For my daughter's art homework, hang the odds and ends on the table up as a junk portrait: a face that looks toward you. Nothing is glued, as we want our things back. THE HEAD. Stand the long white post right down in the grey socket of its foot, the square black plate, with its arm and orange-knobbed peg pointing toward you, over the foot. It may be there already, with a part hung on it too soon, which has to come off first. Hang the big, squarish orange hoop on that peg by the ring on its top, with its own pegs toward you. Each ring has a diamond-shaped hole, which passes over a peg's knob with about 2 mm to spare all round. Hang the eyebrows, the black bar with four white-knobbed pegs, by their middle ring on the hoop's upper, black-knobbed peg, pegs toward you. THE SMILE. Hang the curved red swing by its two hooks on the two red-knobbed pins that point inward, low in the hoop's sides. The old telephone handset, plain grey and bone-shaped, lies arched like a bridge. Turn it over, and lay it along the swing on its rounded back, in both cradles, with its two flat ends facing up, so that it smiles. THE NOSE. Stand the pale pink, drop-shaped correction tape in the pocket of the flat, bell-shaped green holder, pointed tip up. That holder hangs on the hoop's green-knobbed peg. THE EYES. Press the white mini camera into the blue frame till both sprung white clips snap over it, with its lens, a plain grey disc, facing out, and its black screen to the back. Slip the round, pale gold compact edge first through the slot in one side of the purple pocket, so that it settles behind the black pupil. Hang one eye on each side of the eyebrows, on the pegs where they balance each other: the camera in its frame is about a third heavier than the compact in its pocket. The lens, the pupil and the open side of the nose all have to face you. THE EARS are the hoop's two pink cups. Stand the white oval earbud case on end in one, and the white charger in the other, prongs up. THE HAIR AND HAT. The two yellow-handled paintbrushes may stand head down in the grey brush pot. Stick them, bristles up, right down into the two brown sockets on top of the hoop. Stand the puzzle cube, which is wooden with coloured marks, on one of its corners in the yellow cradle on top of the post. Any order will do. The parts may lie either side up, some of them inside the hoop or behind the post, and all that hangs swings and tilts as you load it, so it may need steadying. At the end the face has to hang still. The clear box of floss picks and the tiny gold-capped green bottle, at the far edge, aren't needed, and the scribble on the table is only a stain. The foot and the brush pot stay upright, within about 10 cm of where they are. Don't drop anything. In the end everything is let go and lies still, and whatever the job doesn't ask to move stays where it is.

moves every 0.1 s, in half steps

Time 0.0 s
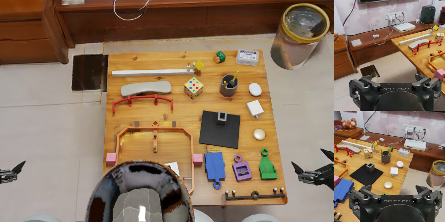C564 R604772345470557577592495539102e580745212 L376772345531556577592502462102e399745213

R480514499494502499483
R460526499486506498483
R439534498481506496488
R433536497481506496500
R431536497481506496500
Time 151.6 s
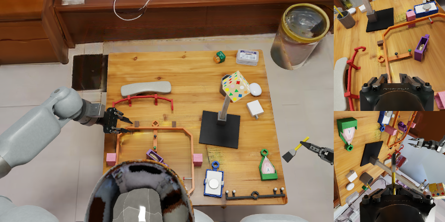C564 R602770353424531556447420473007e630675262 L465810383562578509489520403029e369729304

R511500478495502505493 L515520520479486495500
R508500487 L500514514488492498500
R505502493 L498508516492494497500
R503500496498500500493 L502510514490492497500
R503500494 L506510511490492497500
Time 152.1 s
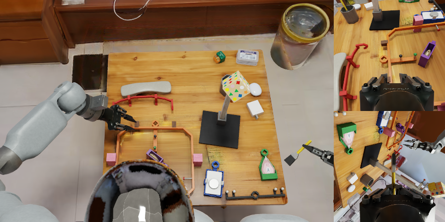C564 R603770350423531556448418474007e630674262 L468813385564577504495509401029e374733308

R503500494 L503508510492494499500
R503500496498500500493 L501508510492494499500
R503498496 L503506510492494499500
R503500496 L501508510492494499500
R503500496498502502493 L501506508494496499500
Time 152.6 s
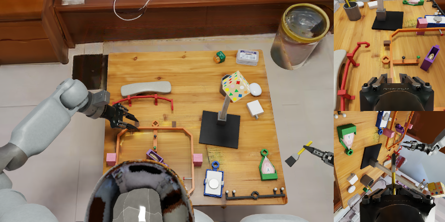C564 R604770349423531556449418475007e630674262 L469815387565576501499502400029e378735311

R504500497 L497504504
L496502503
hold
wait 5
L510514503
L521526503
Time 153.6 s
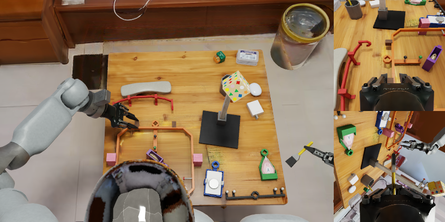C564 R604770349423530556449417476007e630674262 L471816388565576501501501400029e379736312

L526532499
L520532495
L516528496
L510518497
L508516497
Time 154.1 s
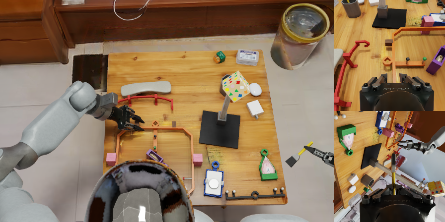C564 R604770349423530556449417476007e630674262 L475821388565576501501501400029e383738313

L508516497
L509516495
L507514495
L507514495
L507514495
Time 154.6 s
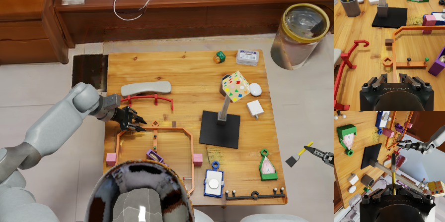C564 R604770349423530556449417476007e630674262 L477824389565576501501501400029e385739314

L507514495
L503510496
L501508496
L499506496
L501504496
L501504496
L501504496
L501504496
L499504496
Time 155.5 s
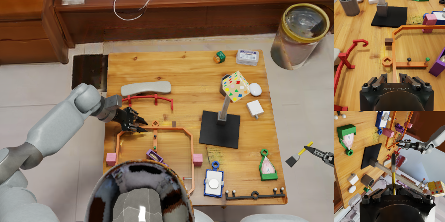C564 R604770349423531556449417476007e630674262 L478825388565576501501501400029e386740314

L499504496
hold
hold
L502504498500500500470
L504504499500500500470
L504504499500500500482
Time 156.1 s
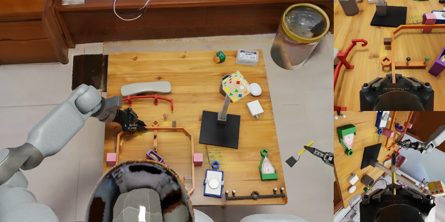C564 R604770349423531556449417476007e630674262 L478826388565576501501501400008e386740314

L502502500500500500492
L500502500500500500492
L500502500500500500492
L500480500
L500460500
L508430501508502497492
L517408506515504494492
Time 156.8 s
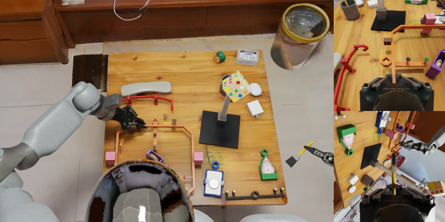C564 R604770349423531556449417476007e630674262 L478818388565576503500503400008e383738312

L534396500525506491492
L548390494535506489492
L556392481539506489492e470504456
L559396474537506491492e478510456
L563402472537506491492
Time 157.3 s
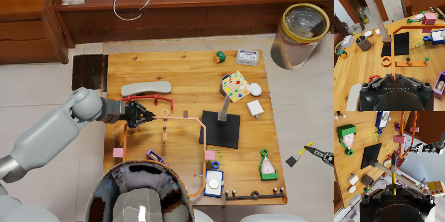C564 R604770349423531556449417476007e630674262 L488796386570569520498530405008e375737304

L563404472539506493492
L562414466537504493492
L564414463537504493492
L560422462538504495492
L560426462538504495492e507520479
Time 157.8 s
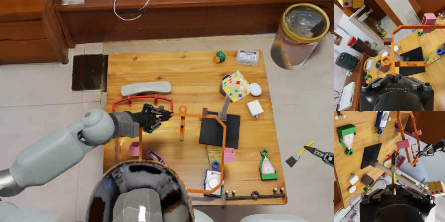C564 R604770349423531556449417476007e630674262 L504773379573553543498565424008e373739298

L557430460537504493492e511526478
L560428462537504491492
L554434463535504493492
L555438461536504495492
L552444467538502495492
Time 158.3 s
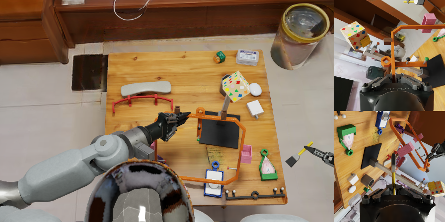C564 R604770349423531556449417476007e630674262 L517757372576532557500587452008e377744295

L552448469535504493492e530536484
L550462479536502495492e538540481
L551468489536500495492
L551488505536500497492
L547502518534498500492
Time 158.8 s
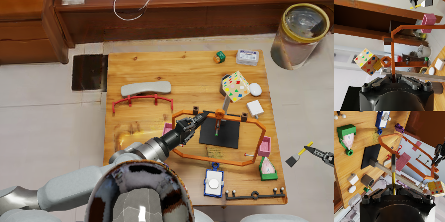C564 R604770349423531556449417476007e630674262 L530748369577508563502599484008e386752293

L528512516518498502492e537528491
L519512520512498500492e530526486
L516510526512496500492
L516512526512496500492
L513508519510498501492
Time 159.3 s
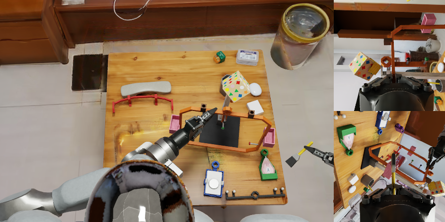C564 R604770349423530556449417476007e630674262 L536752374576501565502600497008e393757293

L510506515508500501492
L510502513506500499492e517512494
L508500511504498499492e517514490
L504500512504498499492
L504500512506498499492
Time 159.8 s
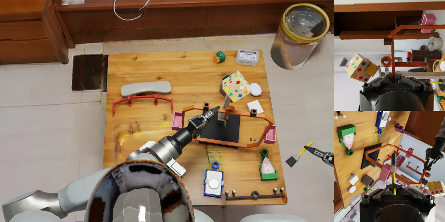C564 R604770349423530556449417476007e630674262 L538753376576498565501600501008e396759292

L506500511506498499492
L505500509
L503498506
L501494504
L500492502
L500492502
L500492502
L500492502
L500492502
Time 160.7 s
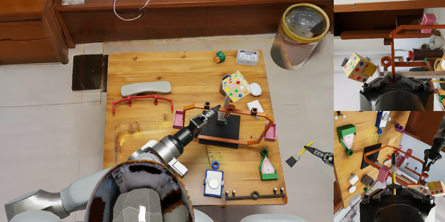C564 R604770349423530556449417476007e630674262 L539754377576497565501600503008e397760292

L500494502
L500496502
hold
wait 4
L501498508
L502498516498502502492
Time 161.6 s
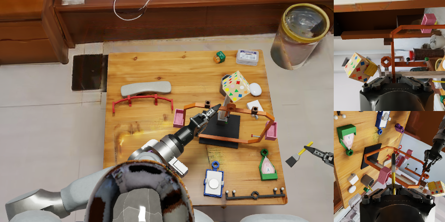C564 R604770349423530556449417476007e630674262 L539753378576497565502600503008e398760293

L503498522
L501498524
L503502522
L503504520
L502502514
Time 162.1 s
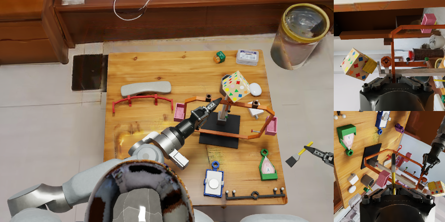C564 R604770349423530556449417476007e630674262 L540753383576498565501600503008e399759296

L502502512
L502500512
L500500512
L499500510
L501502504
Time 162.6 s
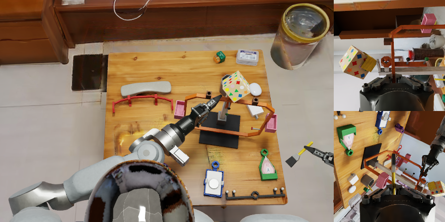C564 R604770349423530556449417476007e630674262 L540753385576498565501600503008e400759297

hold
L500506500
L500510500
L500512498
L501510496
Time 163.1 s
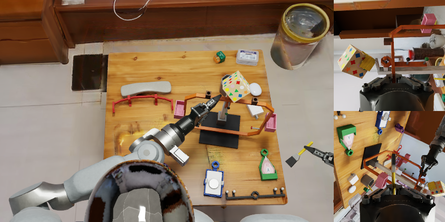C564 R604770349423530556449417476007e630674262 L540753386576497565501600503008e400759297

L501506496
L501504496
L501504496
L501504496
L501504496
L502502498
L500502498
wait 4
L498500498500500500516
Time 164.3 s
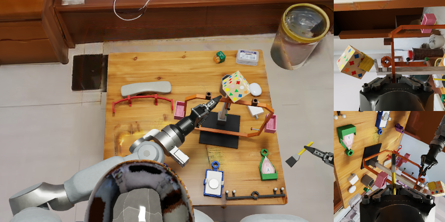C564 R604770349423530556449417476007e630674262 L540754386576498565501600503008e400759297

L497500496500500500516
L498500498500500500513
L498506500
L498506500
L498506500
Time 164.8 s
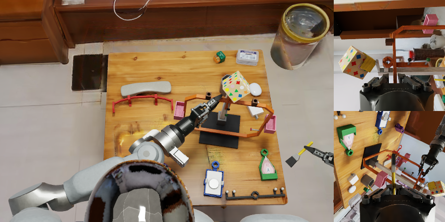C564 R604770349423530556449417476007e630674262 L540753385576497565501600503022e400759297

L498506500
L498506500
L496506503
L498506502
L498504500
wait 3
R476504499494496503493 L486502488
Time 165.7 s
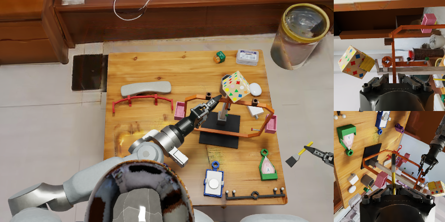C564 R604770349423530556449417476007e630674262 L540754385576497565501600503022e400759297

R453508496489494506493 L471502476
R435510498487494510493 L464502470
R427512497485492510493 L464498470500500498500
R427510499485492510493 L464496474
R428508501487492510493 L451500478491498495500
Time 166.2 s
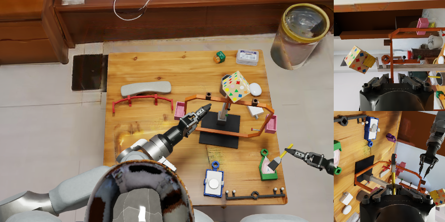C564 R588773348418532547457411486007e630676262 L530755377576498565502600501022e390756290

R427510499487492510493 L437502480483496492500
R425510498485492512493 L431504479483496492500
R452504500491496507493 L460496487491498493500
R452504502491496507493 L460500487491500493500e471486463
R441508500487494508493 L443502483485498492500
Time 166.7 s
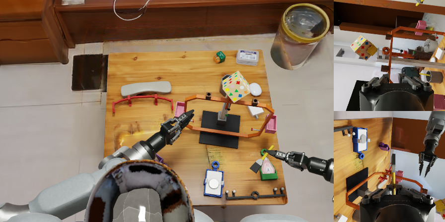C564 R574776347413532539464407495007e631680262 L516757373575502566508599487022e379751280

R427510499487492512493 L427508483483496492500
R450506501491494507493 L456496486489498493500
R450506501491494507493 L456500488489498495500
R440508502487494508493 L443502483485498492500
R427508499485494512493 L431508481483498492500
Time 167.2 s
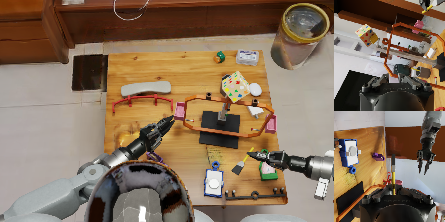C564 R559779346409529530471404505007e631688264 L501760368574507567515595473022e367741271

R450502501493496509493 L454502486489498495500
R454504502493496507493 L454500488489498495500e472464469
R446508501487494508493 L441502483485498492500e465448464
R432506501487492510493 L431506483485496492500
R454504502493496507493 L456502488489498495500
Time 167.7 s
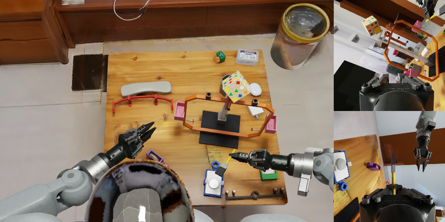C564 R547781346406526523476404514007e630697265 L487761364573511568521590463022e358729264

R460502501493496507493 L456504486489498495500
R454508500491496505493 L441504481485498492500
R446506503489496508493 L431510481483498492500
R462502499493496507493 L456504490489498495500
R466504500495496505493 L456506488490498497500
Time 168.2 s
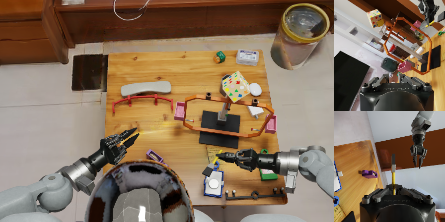C564 R535782345404522518482404521007e629704269 L473763360572516567527583451022e350709264

R462508499493496505493 L443504481485498492500
R456506500491494505493 L431510481483498494500
R470506500493496505493 L454508488490498497500
R476506503496496503493 L454508488489498495500
R472508502494496503493 L441508481485498492500
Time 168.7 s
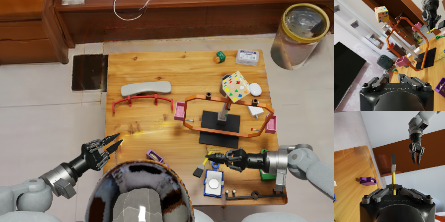C564 R527784345403519513485405527007e628706276 L459764355573519566533574442022e347687270

R466506500493496505493 L427518479481498494500
R478504501494498503493 L452514486488498498500
R482506500496498503493 L452512488488498498500
R476506501494498503493 L439510482483498492500e516432544
R472506500494496503493 L427516481483498494500e520432546
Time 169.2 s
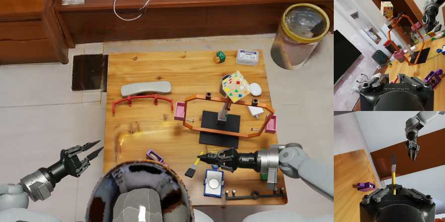C564 R521785344402517510487406532007e627708282 L444766350573524564539563432022e349668279

R482504500 L452512488490498497500
R484502502496498503493 L450512486488498498500
R482504502 L439510482483498492500
R480506501496498503493 L425514482483496494500
R486504502 L446512489490496497500
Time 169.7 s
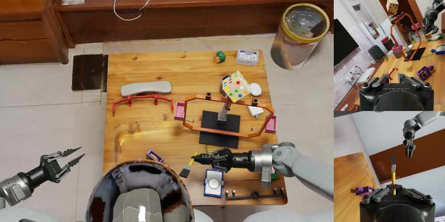C564 R517786344402515508489407535007e626709285 L432768346574528562543552426022e353658285

R484504502496498503493 L501518492502508498500
R480504503494498503493e492500531 L543520488511518494500
R480504501 L558518494518518496500
R488504502498498500493 L561516502520516497500
R490504501 L565514504520516497500
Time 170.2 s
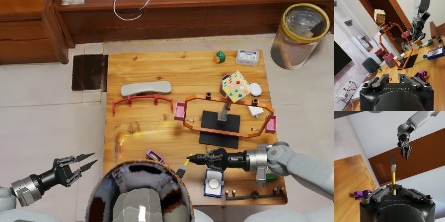C564 R512786344401513506490408538007e624709290 L443774342583520552533558426022e348676276

R490504501498498500493 L565514506520516497500
R490502501e493494525 L566510508522516497500
R492502503e493490527 L564510508522516499500
R494502503500498500493 L562512508520516499500
R494502501 L564512508520516497500
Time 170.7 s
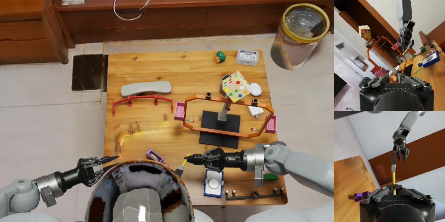C564 R511787344401513505490408539007e623708294 L461778341591510540522571433022e349704262

R496502503498500502493 L563512506520516495500
R496502503 L563514506520516497500
R496504501e495488523 L565516504520516497500
Re495484527 L565514504520516497500
L565516502518516498500e536570526
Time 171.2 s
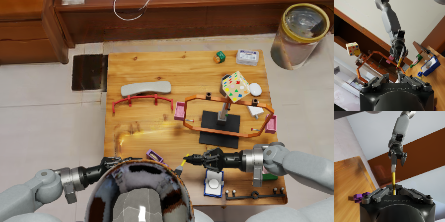C564 R510787344401512505491409540007e622707297 L477781340596503527514581443022e357727259

L565516502518516498500e533558538
L561514502516516498500
L539508503510508499500
Re495486521 L531508504510506499500
Re493484525 L532510500510508499500e513514541
